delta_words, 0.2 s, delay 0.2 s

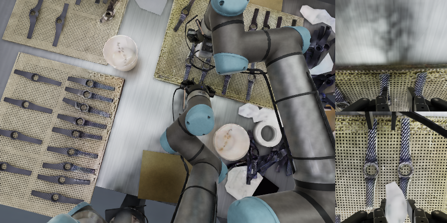R 163 611 332, 4 98 18, -97 -1 24, 37. L 154 657 189, 16 80 58, -96 0 27, 36. Camera 708, 4 99 10, 100 -4 0

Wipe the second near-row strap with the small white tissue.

R right 4 up 3 near 14 tipnear 2 cw 2 close 37 L right 10 down 1 near 2 cw 1 open 1
